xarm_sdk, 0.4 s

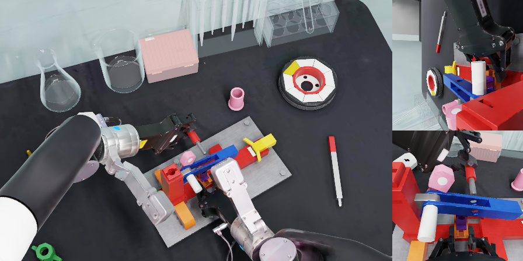R 467 -24 43, 83 27 -50, 31 -95 0, 22. L 561 -3 103, 24 -79 -57, -17 54 -82, 13. Camera 93 86 1089, 42 -10 -90, -23 -97 0
right.set_servo_cartesian([467.4, -23.9, 43.4, 179.6, -60.3, 18.4])
right.set_gripper_position(266)
left.set_servo_cartesian([560.9, -2.7, 103.0, -124.7, 0.0, -162.9])
left.set_gripper_position(162)

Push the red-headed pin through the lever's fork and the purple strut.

right.set_servo_cartesian([470.2, -35.6, 44.2, 180.1, -59.4, 17.9])
right.set_gripper_position(0)
left.set_servo_cartesian([561.0, -2.7, 103.0, -124.7, 0.0, -162.9])
left.set_gripper_position(0)
